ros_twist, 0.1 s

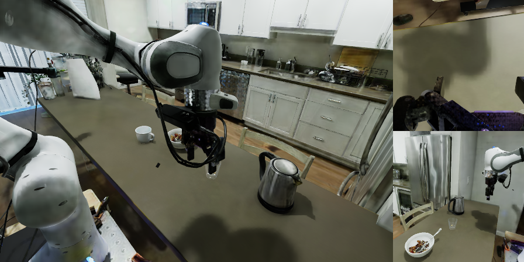R 311 -186 285, -11 -14 -98, 10 98 -15, 87. Camera -9 -469 641, 63 60 -49, 70 -71 3

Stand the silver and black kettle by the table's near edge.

twist: {linear: {x: 0.123, y: -0.024, z: -0.020}, angular: {x: 0.07, y: 0.02, z: 0.49}}
gripper: {position: 0.087}
